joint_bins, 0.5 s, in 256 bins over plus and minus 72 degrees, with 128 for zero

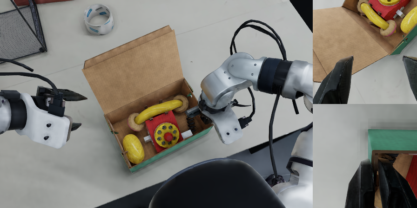R joints -105 -67 104 -3 -11 -50 57, 230 -144 63, -8 -1 -100, -11 99 0, 5. L joints -102 77 -82 25 -49 -41 -82, 294 122 218, 4 -70 -72, -64 53 -55, 49. Camera 94 45 674, 34 -13 -93, -36 -93 0

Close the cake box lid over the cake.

128 128 128 128 128 128 128 0 142 118 129 137 111 148 159 155
